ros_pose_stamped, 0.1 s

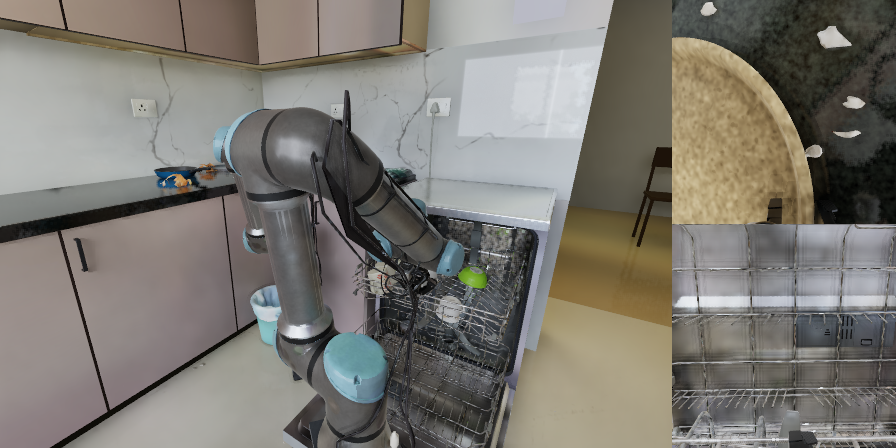R 297 -64 606, 20 16 -97, -64 77 -1, 0. L 9 841 862, 4 42 -91, -8 -90 -42, 22. Camera -158 -838 1115, 24 92 -30, 97 -26 0
right_pose: {position: {x: 0.2974, y: -0.0640, z: 0.6058}, orientation: {x: -0.338, y: 0.932, z: 0.042, w: 0.123}}
right_gripper: {position: 0.0000}
left_pose: {position: {x: 0.0093, y: 0.8413, z: 0.8618}, orientation: {x: -0.975, y: 0.045, z: -0.010, w: 0.217}}
left_gripper: {position: 0.0221}

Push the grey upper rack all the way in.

right_pose: {position: {x: 0.3732, y: 0.0007, z: 0.6039}, orientation: {x: -0.333, y: 0.920, z: 0.068, w: 0.196}}
left_pose: {position: {x: 0.0094, y: 0.8417, z: 0.8618}, orientation: {x: -0.975, y: 0.045, z: -0.010, w: 0.218}}
